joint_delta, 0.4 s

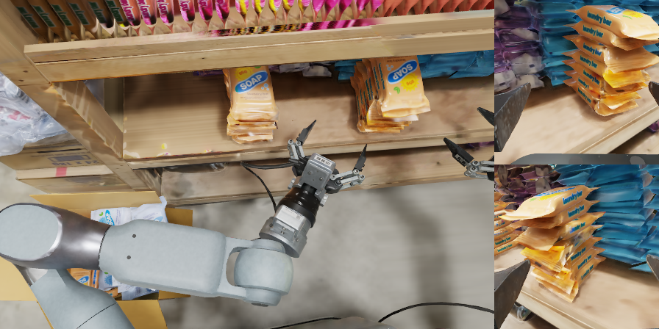R joints -135 42 109 122 82 -14 -38, 385 -383 117, 87 48 -10, 48 -88 -7, 101. L joints 149 62 -114 -137 -95 -6 -67, 410 -158 115, 75 -65 -11, -65 -76 7, 101. Camera 174 64 772, 30 -6 -95, -19 -98 0

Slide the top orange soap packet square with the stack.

R502478513503512478534466 L491507485518472510502466
